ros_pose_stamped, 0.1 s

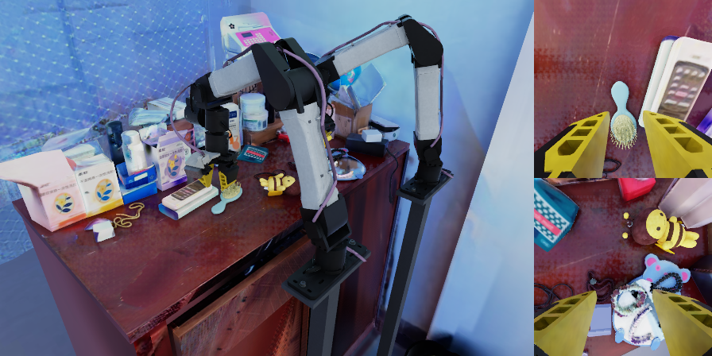R 322 -100 77, 29 -22 -93, -32 -94 12, 72. L 342 257 69, -8 18 -98, 94 33 -2, 41. Camera -322 770 564, 60 -63 -50, -73 -69 0
right_pose: {position: {x: 0.3221, y: -0.1000, z: 0.0771}, orientation: {x: 0.971, y: -0.150, z: 0.162, w: 0.089}}
right_gripper: {position: 0.0715}
left_pose: {position: {x: 0.3417, y: 0.2569, z: 0.0685}, orientation: {x: -0.577, y: -0.811, z: -0.048, w: 0.084}}
left_gripper: {position: 0.0412}

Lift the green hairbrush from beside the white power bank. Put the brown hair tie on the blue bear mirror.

right_pose: {position: {x: 0.3330, y: -0.0718, z: 0.0771}, orientation: {x: 0.993, y: -0.050, z: 0.105, w: 0.037}}
right_gripper: {position: 0.0718}
left_pose: {position: {x: 0.3444, y: 0.2357, z: 0.0767}, orientation: {x: -0.554, y: -0.832, z: 0.002, w: -0.012}}
left_gripper: {position: 0.0380}
